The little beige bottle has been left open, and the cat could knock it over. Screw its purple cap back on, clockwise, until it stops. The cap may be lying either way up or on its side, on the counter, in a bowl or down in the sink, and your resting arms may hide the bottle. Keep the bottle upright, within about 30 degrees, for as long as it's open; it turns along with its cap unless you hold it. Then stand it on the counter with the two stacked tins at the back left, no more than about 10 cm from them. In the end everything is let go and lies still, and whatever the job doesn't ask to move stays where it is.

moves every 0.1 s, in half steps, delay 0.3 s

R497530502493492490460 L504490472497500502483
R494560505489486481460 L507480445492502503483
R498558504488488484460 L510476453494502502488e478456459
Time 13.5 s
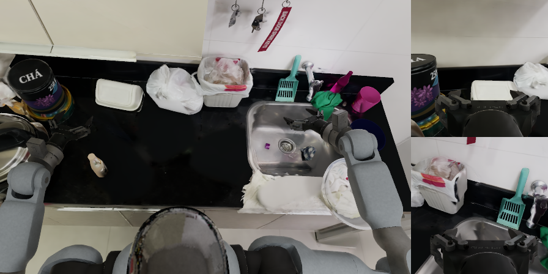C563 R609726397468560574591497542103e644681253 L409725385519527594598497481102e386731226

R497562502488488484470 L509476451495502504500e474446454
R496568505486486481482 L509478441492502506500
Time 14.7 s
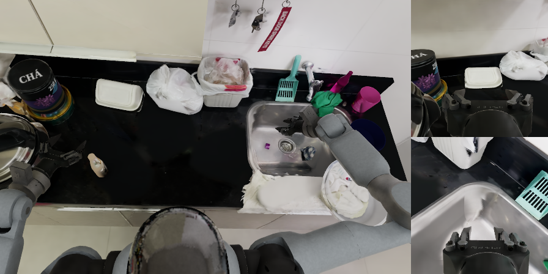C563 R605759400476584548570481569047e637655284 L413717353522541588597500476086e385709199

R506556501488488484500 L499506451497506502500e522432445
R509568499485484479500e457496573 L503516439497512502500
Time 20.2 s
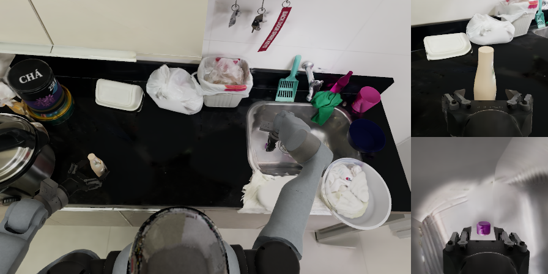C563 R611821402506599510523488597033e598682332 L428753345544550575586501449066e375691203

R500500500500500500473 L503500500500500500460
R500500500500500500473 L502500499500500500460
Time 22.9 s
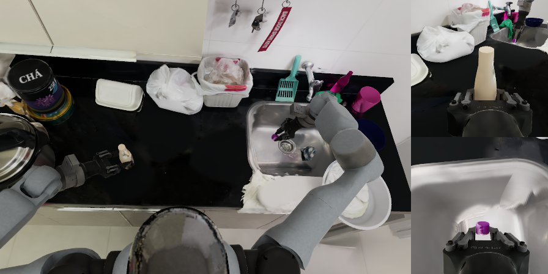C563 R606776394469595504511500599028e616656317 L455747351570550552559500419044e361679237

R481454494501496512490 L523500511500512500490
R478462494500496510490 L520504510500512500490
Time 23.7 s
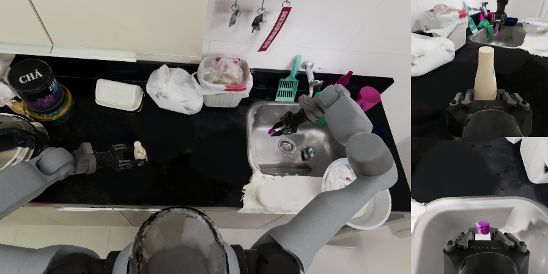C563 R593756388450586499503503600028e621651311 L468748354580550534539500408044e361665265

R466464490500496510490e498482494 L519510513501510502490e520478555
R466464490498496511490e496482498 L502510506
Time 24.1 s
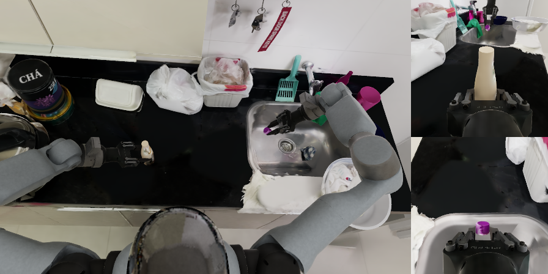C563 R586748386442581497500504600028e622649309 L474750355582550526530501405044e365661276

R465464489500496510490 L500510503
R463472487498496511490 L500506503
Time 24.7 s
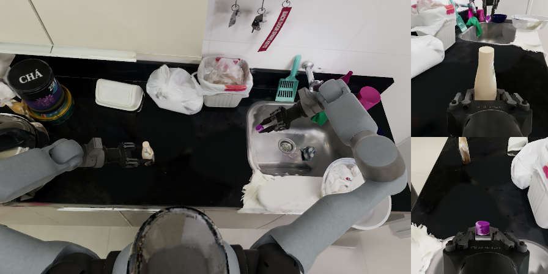C563 R571736381431571491493506600028e622647307 L474753355582550527531500405044e365661278

R441482486499494516490
R429482480498492518490e491498509
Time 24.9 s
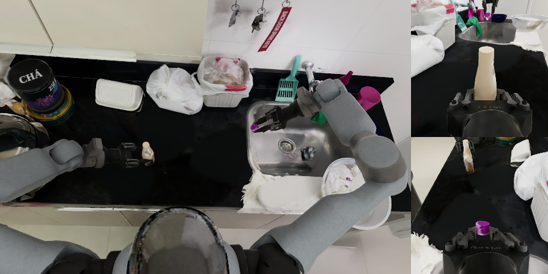C563 R567734380428568490491506599028e622647307 L474753355582550527531500405044e365661278

R455490486498496511490e491494509
R456494487499496508490
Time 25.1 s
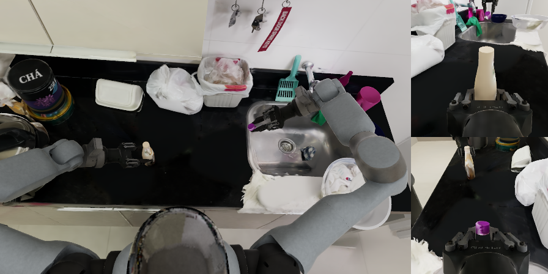C563 R563732379425565489490505599028e622647308 L474753355582550527531500405044e365661278

R441488486499494513490
R424486481497492517490
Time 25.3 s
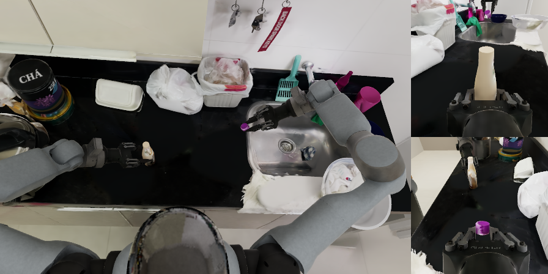C563 R557731378422561487487506599028e621647308 L474753356582550527530501405044e366661279

R451494486497494510490
R453494487497494510490
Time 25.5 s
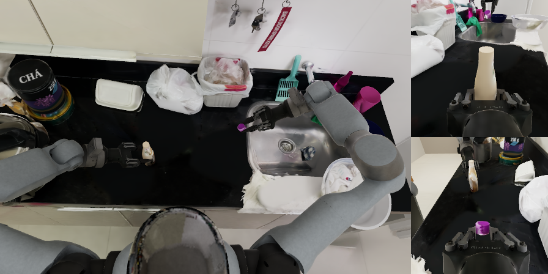C563 R550729376419556485485505599028e620647309 L474753356582550527530501405044e366661279

R438488486499494516490
R424490481497492517490
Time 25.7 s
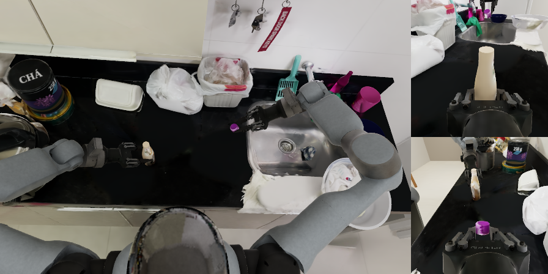C563 R546728375418554483484505598028e620647310 L474753356582550527530501405044e366661279

R452496485497494510490
R453494487498494511490
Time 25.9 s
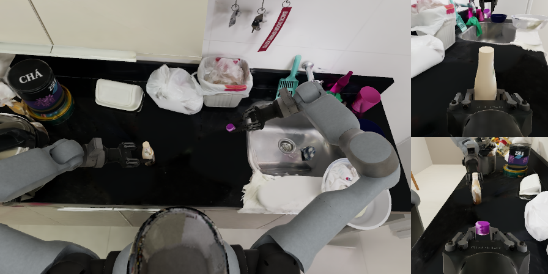C563 R541727375415550482482504598028e619648312 L474753356582550527530501405044e366661279

R441488486499494516490
R424488481497492517490
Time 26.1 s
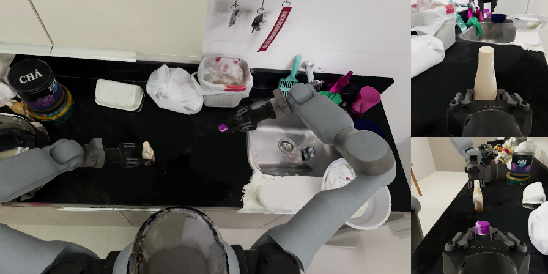C563 R535726373414546479479505598028e618649313 L474753356582550527530501405044e366661279

R451494486497496510490
R453494487497496510490
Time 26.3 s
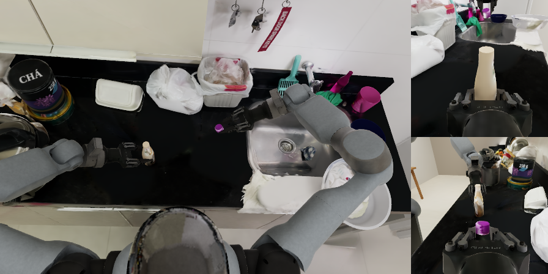C563 R528724372411540477477503597028e616651316 L474753356582550527530501405044e366661279

R441490486498494514490
R425488478497492517490
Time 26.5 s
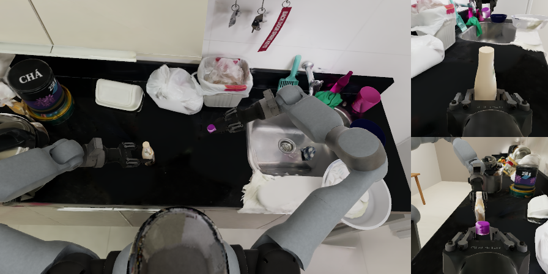C563 R524724371410537476475503597028e616652317 L474753356582550527530501405044e366661279

R452494485498494511490e494524512
R455494486498494511490e494528512
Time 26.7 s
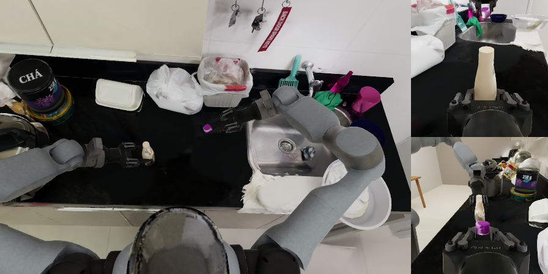C563 R519723370409533475474503597028e614653319 L474753356582550527530501405044e366661279

R442490488498496514490
R427488484497494517490
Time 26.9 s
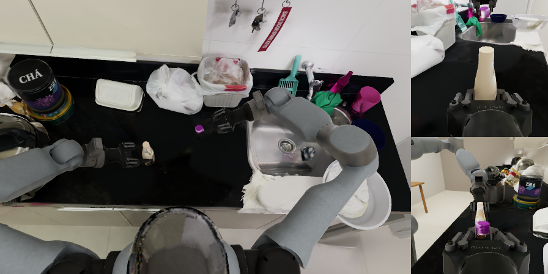C563 R513722368408528472471502596028e613655320 L474753356582550527530501405044e366661279

R452492485498494511490
R454498484499494508490
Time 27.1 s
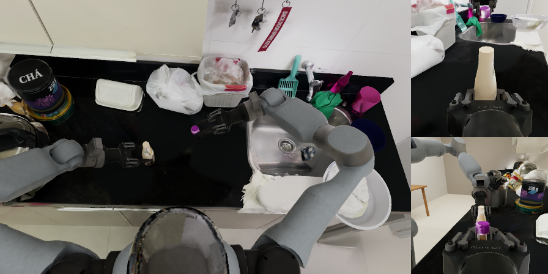C563 R508721368407524471471501596028e611658322 L474753356582550527531501405044e366661279

R441496483498496511490e485532516
R426496477497494512490e478540521
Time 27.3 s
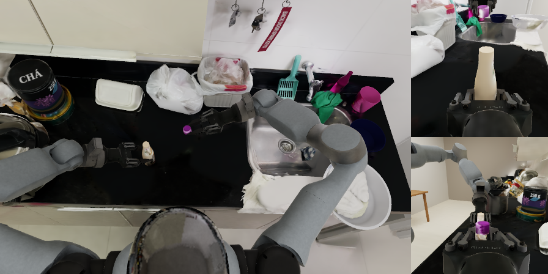C563 R501720366407518469468500595028e609660325 L474753356582550527531501405044e366661279

R454498481497496507490
R454502481499496506490
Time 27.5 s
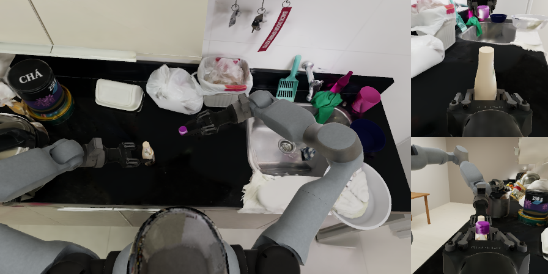C563 R494719365407514467467499594028e607663326 L474753356582550527531501405044e366661279

R442506478497496507490
R432508470496494508490
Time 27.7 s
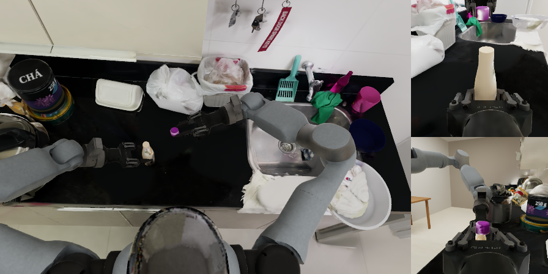C563 R491719363407512466466499594028e606665327 L474753356582550527531501405044e366661279

R455506478496494505490
R464504484498496504490e485522511
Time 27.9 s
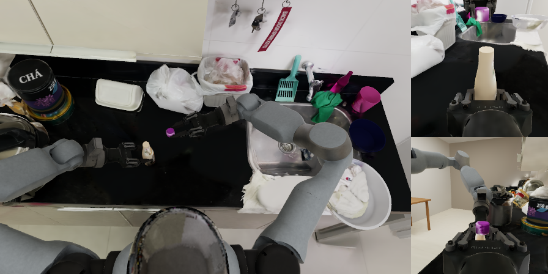C563 R484720361407509465465499594028e602667330 L474753356582550527531501405044e366661279

R465504489e489522508
R465504486500498503490
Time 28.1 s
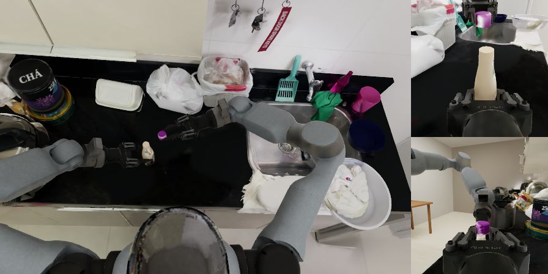C563 R480720359407507463463499593028e601668331 L474753356582550527531501405044e366661279

R472504486
R479504488500498503490
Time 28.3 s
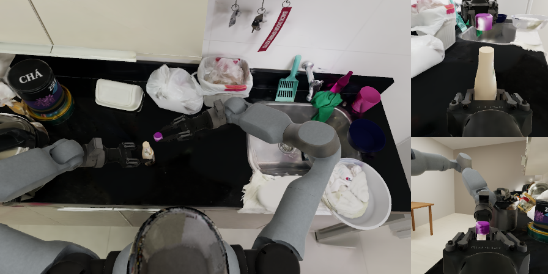C563 R477721359407507463463499593028e599670332 L474753356582550527531501405044e366661279

R483504490
R484504492498498501490
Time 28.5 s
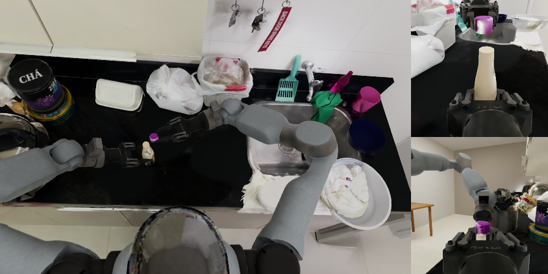C563 R474721358407506463462499593028e598671333 L474753356582550527531501405044e366661279

R486502491
R485502493
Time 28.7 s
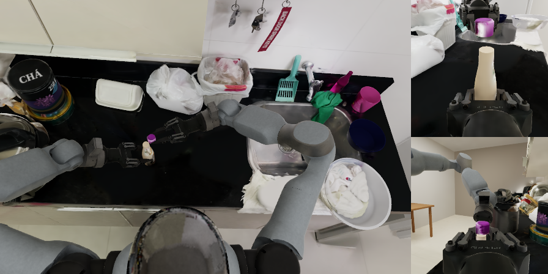C563 R472721357407505462462498593028e597672333 L474753356582550527531501405044e366661279

R485502493498498501490
R490502493
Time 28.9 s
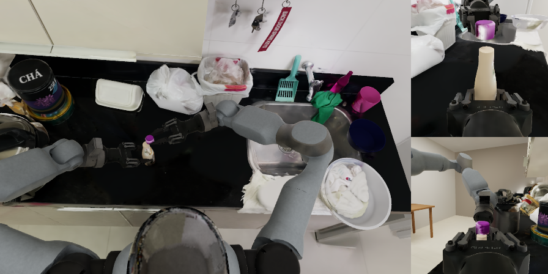C563 R471721356408504462462499592028e596672334 L474753356582550527531501405044e366661279

R496502498
hold
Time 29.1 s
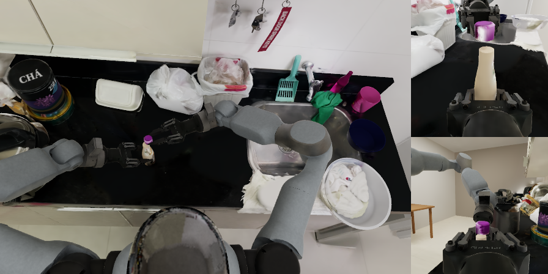C563 R469721356408504461461499592028e595673334 L474753356582550527531501405044e366661279

hold
hold
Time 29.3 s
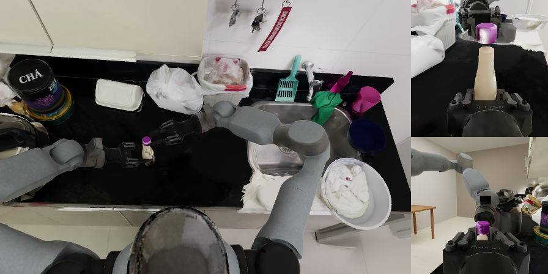C563 R469722355408504461461499592028e595673334 L474753356582550527531501405044e366661279

hold
R498504497
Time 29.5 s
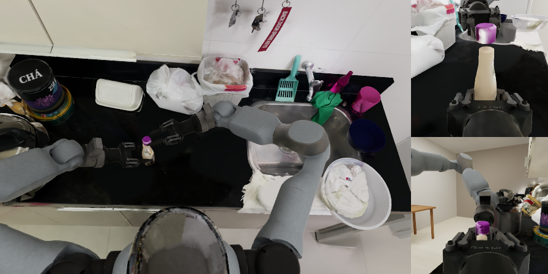C563 R469722355408503461461499592028e594673335 L474753356582550527531501405044e366661279

R496510495
R496510495
R498514497
R499516498
R500516497
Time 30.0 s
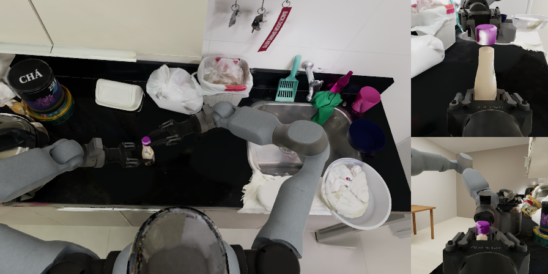C563 R468723355408503461461499592028e594674335 L474753356582550527531501405044e366661279

R502516499
R502516499
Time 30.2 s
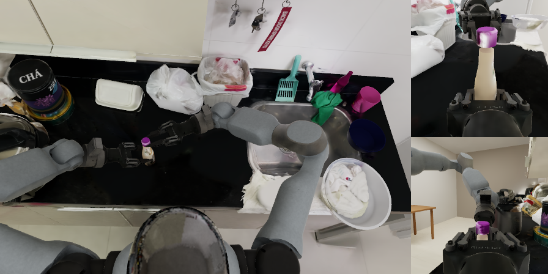C563 R468724355408503461461499592028e594674335 L474753356582550527531501405044e366661279

R502516499
R503518500
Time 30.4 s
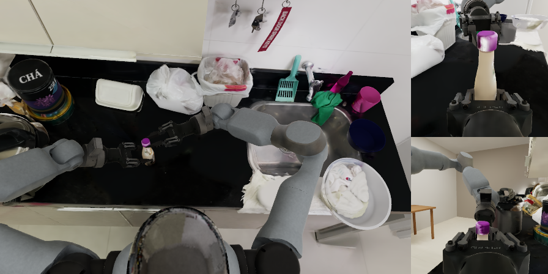C563 R468724355408503461461499592028e593675335 L474753356582550527531501405044e366661279

R503520500
R503516500
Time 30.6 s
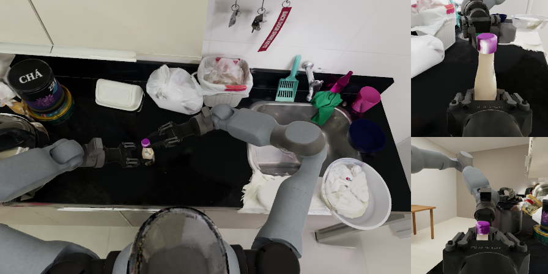C563 R468726355408503461461499592028e593676335 L474753356582550527530501405044e366661279

R502516499
R502518499
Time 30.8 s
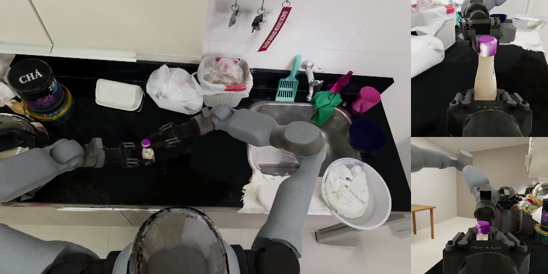C563 R468727355408503461461499592028e593676335 L474753356582550527530501405044e366661279

R503518500
R500500500500500500490
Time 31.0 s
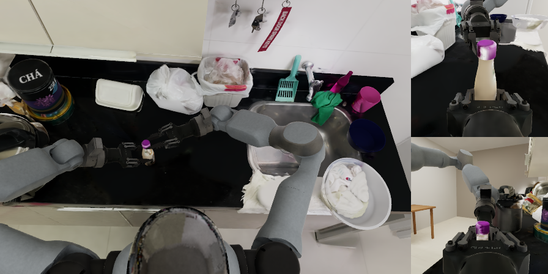C563 R468728355408503461461499592028e592677335 L474753356582550527530501405044e366661279

hold
hold
